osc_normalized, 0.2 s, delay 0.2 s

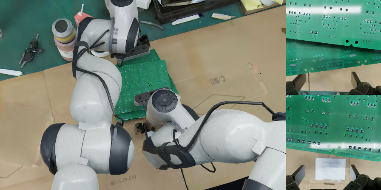R 402 -29 32, 7 1 -100, 2 -100 -1, 88. L 700 -21 43, -4 -2 -100, -1 100 -2, 88. Camera 81 108 1266, 35 -10 -93, -28 -96 0

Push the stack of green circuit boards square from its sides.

[0.000, 0.000, 0.000, 0.000, 0.000, 0.000, -1.00, 0.003, -0.001, 0.002, 0.000, 0.000, 0.000, -1.00]
